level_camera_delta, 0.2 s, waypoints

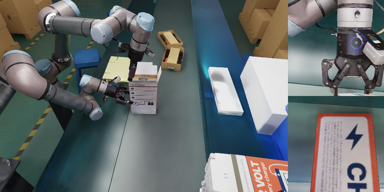R -69 850 822, 90 42 -5, 5 0 100, 69. L -71 633 783, -25 97 1, 3 0 100, 87. Camera 961, 0 71 70, 100 0 0

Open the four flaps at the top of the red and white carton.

R500500500500500500460 L494499501500500498501
